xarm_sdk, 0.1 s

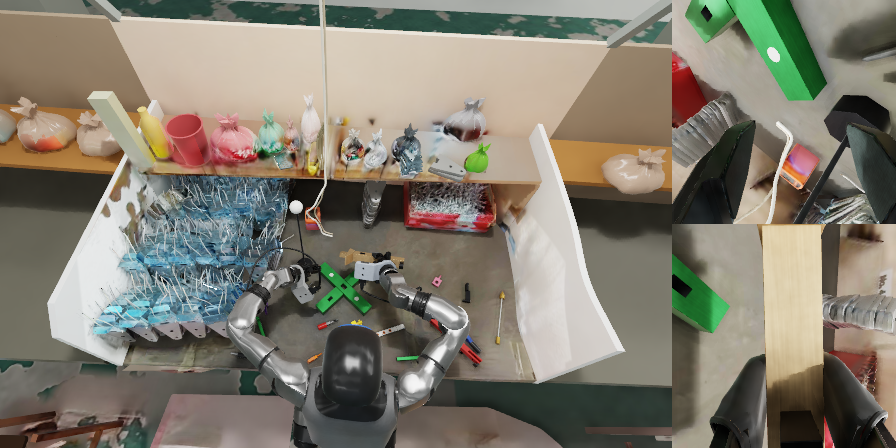R 401 -55 142, 73 31 -60, 64 0 77, 26. L 369 142 82, 52 -43 -73, -15 80 -58, 57. Camera -134 31 1120, 56 4 -83, 7 -100 1
right.set_servo_cartesian([400.5, -55.0, 141.6, 128.1, -11.7, 104.1])
right.set_gripper_position(270)
left.set_servo_cartesian([369.5, 142.3, 82.3, -141.6, 20.6, -153.7])
left.set_gripper_position(588)

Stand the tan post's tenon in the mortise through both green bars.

right.set_servo_cartesian([402.0, -44.2, 157.3, 122.1, -1.6, 114.3])
right.set_gripper_position(0)
left.set_servo_cartesian([368.2, 142.6, 79.4, -141.7, 20.3, -153.7])
left.set_gripper_position(600)
